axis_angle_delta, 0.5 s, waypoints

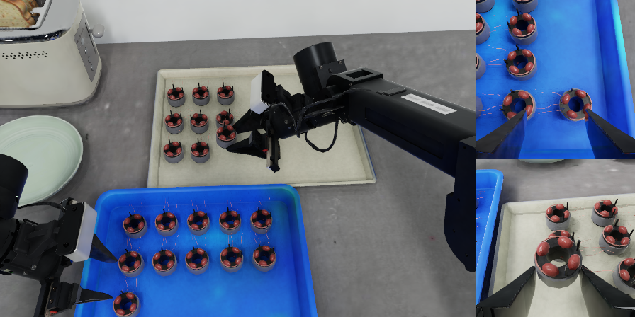R 505 -9 61, 10 84 -54, 99 -12 -1, 35. L 277 179 67, -3 -60 -80, -100 3 2, 48. Camera 74 14 604, 58 -4 -81, -7 -100 0

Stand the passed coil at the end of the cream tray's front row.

right position: 0.8 -0.4 -0.6; rotation: -0.50 0.28 -0.82 2.1; gripper: 2.0
left position: -1.6 1.1 0.1; rotation: -1.00 0.01 -0.04 0.9; gripper: 4.8
